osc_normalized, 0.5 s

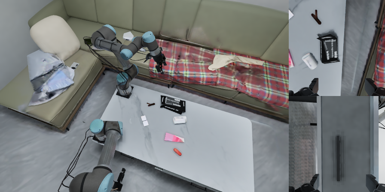R 285 -461 70, 0 100 -8, 1 8 100, 88. L 376 312 605, 48 0 -88, -1 100 -1, 88. Camera 463 -425 1453, -16 46 -87, 94 33 0

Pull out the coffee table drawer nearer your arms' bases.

[0.003, 0.000, 0.000, 0.000, 0.000, 0.000, -1.00, 0.000, 0.000, 0.000, 0.000, 0.000, 0.000, -1.00]
